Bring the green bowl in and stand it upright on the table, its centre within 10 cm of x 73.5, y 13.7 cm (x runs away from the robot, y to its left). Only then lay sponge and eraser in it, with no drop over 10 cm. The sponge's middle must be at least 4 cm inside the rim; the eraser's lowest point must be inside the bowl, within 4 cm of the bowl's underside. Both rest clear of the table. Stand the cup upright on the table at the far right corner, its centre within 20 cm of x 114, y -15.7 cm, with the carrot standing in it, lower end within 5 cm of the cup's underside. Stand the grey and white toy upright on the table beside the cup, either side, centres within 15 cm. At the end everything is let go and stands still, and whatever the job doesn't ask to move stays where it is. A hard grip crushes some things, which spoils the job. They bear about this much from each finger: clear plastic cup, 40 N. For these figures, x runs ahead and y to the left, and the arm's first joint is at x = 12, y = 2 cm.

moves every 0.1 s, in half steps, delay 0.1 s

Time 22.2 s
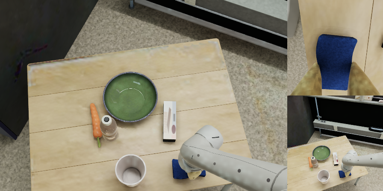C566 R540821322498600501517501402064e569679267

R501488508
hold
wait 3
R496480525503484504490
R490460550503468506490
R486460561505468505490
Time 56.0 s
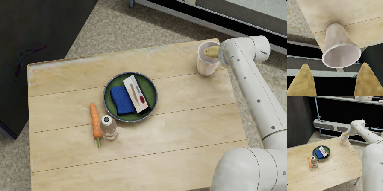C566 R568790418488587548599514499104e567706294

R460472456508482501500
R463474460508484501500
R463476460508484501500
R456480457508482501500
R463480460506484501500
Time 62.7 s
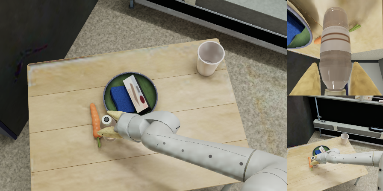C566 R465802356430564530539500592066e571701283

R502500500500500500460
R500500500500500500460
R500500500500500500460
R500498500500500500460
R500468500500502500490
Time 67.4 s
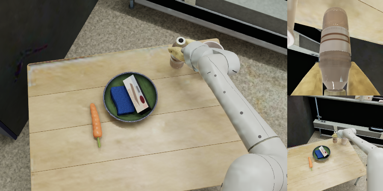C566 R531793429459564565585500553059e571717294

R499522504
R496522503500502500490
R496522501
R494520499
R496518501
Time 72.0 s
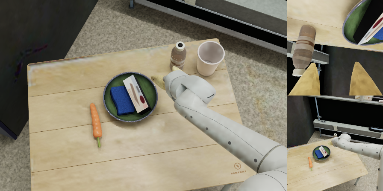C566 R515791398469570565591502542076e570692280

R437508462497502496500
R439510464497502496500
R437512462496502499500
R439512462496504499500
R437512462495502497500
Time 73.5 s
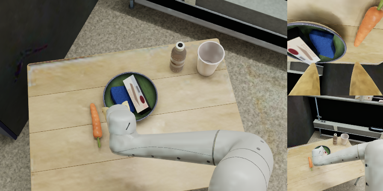C566 R473803370482578560596501528076e554694293

R437534462494502499500
R443532465496502499500
R459526474
R466524479498498498500
R475524482498500498500
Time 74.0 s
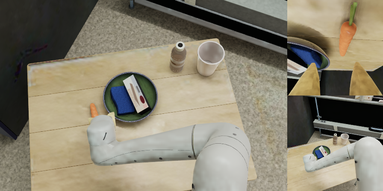C566 R462809363485580558597500524076e545698301

R475524482498500500500
R477520486498500500500
R482518489
R487512492
R491512493498500500500
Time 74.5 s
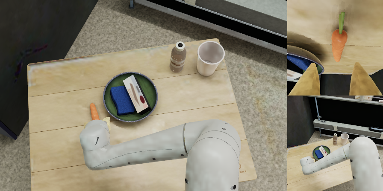C566 R458813360486581557597500523076e542701304

R493514495
R493516495
R493518495498500498500
R495514495
R493510497
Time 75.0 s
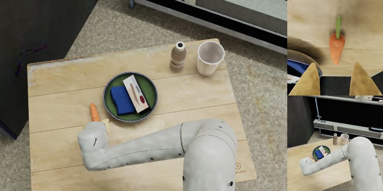C566 R456816359487581556597500523076e540702306

R498506498
R498504498
R500504498
R500504498
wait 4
R500516500
R500530500
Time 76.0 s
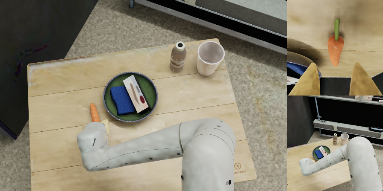C566 R456817359487582556597500523076e539703307

R498532498
R498526498
R498520498
R498516500
R498514500
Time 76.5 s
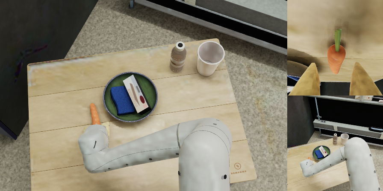C566 R456823359487582556597500523076e538707309

R498514500
R498512500
R498512500
R498508500
R496502501
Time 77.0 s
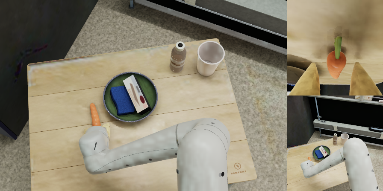C566 R456826359487582556597500523076e538709310

hold
hold
hold
hold
R500498502500500500460
R500500502500500500460
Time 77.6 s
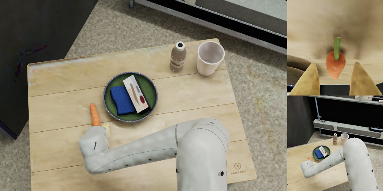C566 R456827359487582556597500523069e537710311

R500500500500500500460
R500500500500500500460
R500500500500500500464
R500500500500500500466
R500500500500500500466
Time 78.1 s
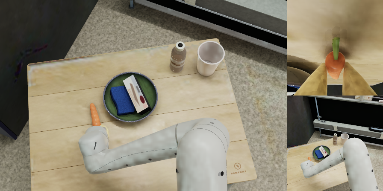C566 R456827359487582556597500523035e538709310

R500500500500500500466
R500470500499508506490
R502440502496514511490
R514420512495522517490
R521416519494530523490
R521446515496520515490
R514478510501506504490
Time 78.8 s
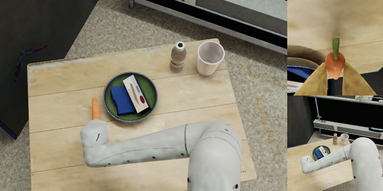C566 R457813360485583554599514507035e543703304

R507496503
R502498502
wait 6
R512470508498514511490
R523442516493526521490
R539428528492530524490
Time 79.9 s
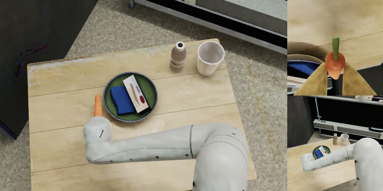C566 R459808361484583553598520499035e547700301

R546430533492532524490
R548434534494532523490
R550438534492532524490
R553440536492532524490
R555442537492532524490
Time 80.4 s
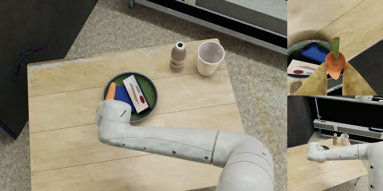C566 R469792368480583551587539471035e558695290

R557446537492532524490
R557450539492532526490
R558454541492530526490
R560456541492532524490
R560460541492532524490
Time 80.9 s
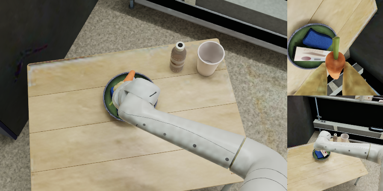C566 R482778378475582551565553445035e566694281

R560462541492530524490
R561468538490530524490
R559472537490530524490
R539484524494518513490
R539486524494518513490
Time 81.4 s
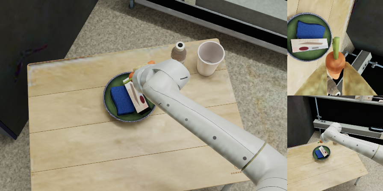C566 R495768388471581552536559428035e571695277

R546482531491524520490
R559480539491528522490
R557480539491528522490
R557482539491528522490
R557484539491528522490
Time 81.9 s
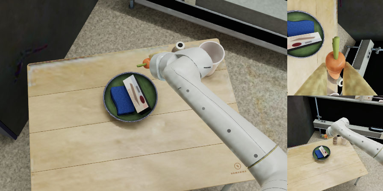C566 R507762396468578553509558419035e573698276

R559488539491526522490
R559488539490526522490
R559490539490528522490
R555492539491528522490
R551494540491526522490
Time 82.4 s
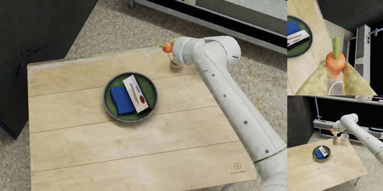C566 R523756406466576556476551417035e575702278

R552496542491526520490
R552500542490526522490
R550502542490524522490
R552506542491526522490
R548508543491526522490
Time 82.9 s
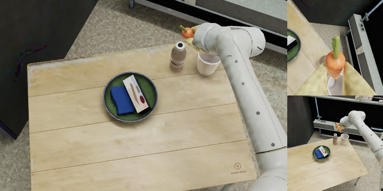C566 R538753417466573559447537423035e574707282

R550512542491526522490
R550516542490526522490
R547524541490526522490
R546528543491526522490
R539540536491524520490
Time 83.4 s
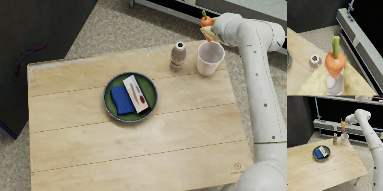C566 R553754427466571562424518438035e572714289

R534550531491522520490
R519556519491518518490
R510558509492518515490
R504568499495512509490
R509578490497504505490
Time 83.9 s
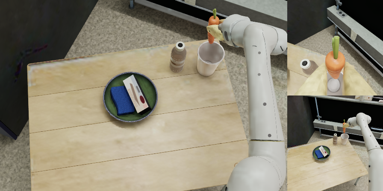C566 R559765433467569564412502452034e571722293

R512582488
R510582486
R508578487
R508566488
R507554491
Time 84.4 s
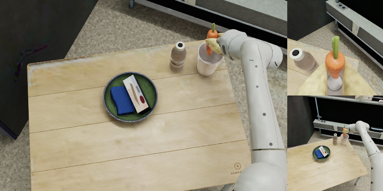C566 R561782430466569564411500454034e576729291

R503534495
R503530495
R501530496
R501530496
R501526496
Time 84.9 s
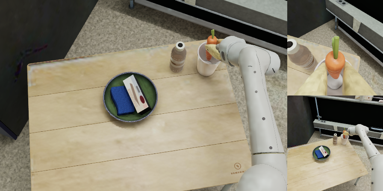C566 R562789429466569564411500454034e577732290

R501522496
R501522496
R502520498
R502520498
R502518498
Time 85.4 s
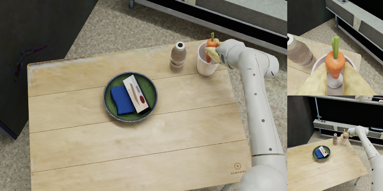C566 R562793429466569564411500454034e578734290

R502514498
R500510498
R500506498
R500506498
R500506498
R500506500
R500504500
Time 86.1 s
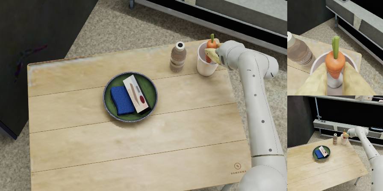C566 R562794428466569564411500454034e578734290

hold
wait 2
R498502500500500498517
R498502500500500498517
R498498500500500500514
hold
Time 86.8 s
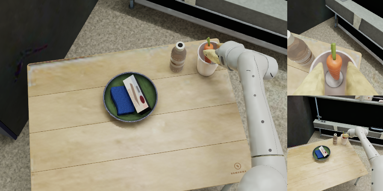C566 R562795428467569564411500454049e578735290

hold
hold
hold
R504476489
R510454478
R520438476
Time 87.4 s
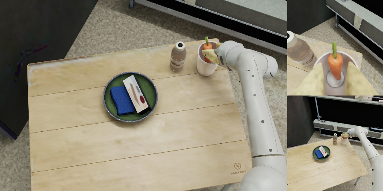C566 R561793427467570564412500453050e579733289

R523434478
R515434483
R512432488
R510432488
R512432488
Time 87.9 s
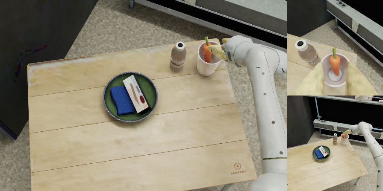C566 R564777423467570564412500453050e581724284

R511460492
R508484497
R506500497
R506500497
R506500497
R504500497
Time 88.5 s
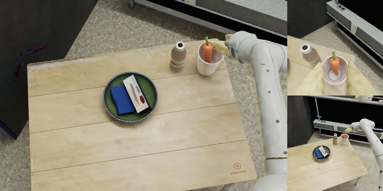C566 R565770422467569564411500454050e581720283

hold
hold
hold
hold
hold
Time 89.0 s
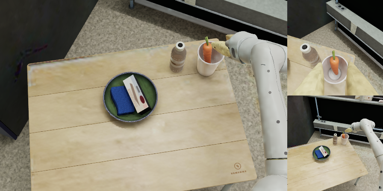C566 R565770422467569564411500454050e581720282

hold
hold
hold
hold
hold
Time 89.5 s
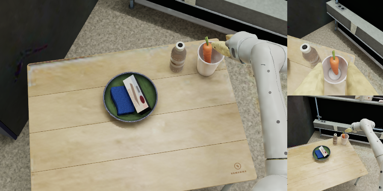C566 R565770422467569564411500454050e581720282

hold
hold
hold
hold
hold
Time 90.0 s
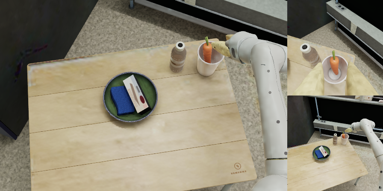C566 R565770422467569564411500454050e581720282

done
